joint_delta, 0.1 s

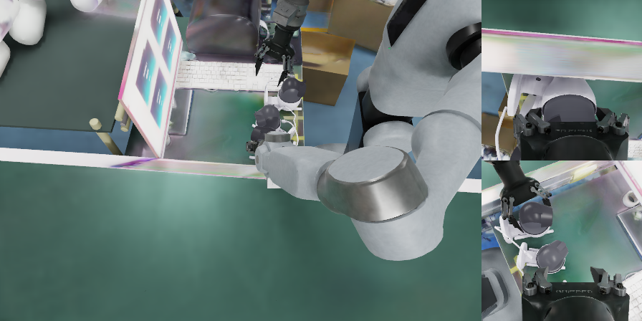R joints -111 -73 63 125 123 -23 9, 364 -48 227, 21 22 -95, 89 -45 9, 71. L joints -37 -41 124 -110 117 0 -13, 353 93 84, 5 -59 -81, 100 9 0, 86. Camera 399 600 947, 3 -46 -89, -100 -7 0

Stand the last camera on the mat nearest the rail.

R500500500500500500500499 L511496498509507512503483
